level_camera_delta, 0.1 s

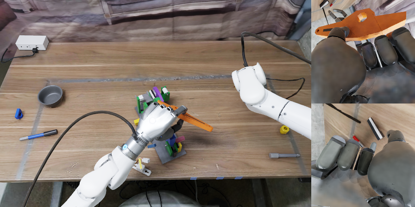R 387 801 569, 43 86 -29, -45 -7 -89, 31, tips -43 -141 236, -42 -185 236, -14 -141 137, 7 -140 130, 21 -146 122. L 88 674 414, 54 59 60, 17 -77 61, 14, tips -55 158 216, -56 179 216, -25 149 131, -6 151 126, 10 156 118. Camera 877, 0 82 57, 100 0 0

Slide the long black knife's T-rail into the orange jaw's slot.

R514507508500499492501m500500500r500500500 L500500500500500500486t500500500i500500500
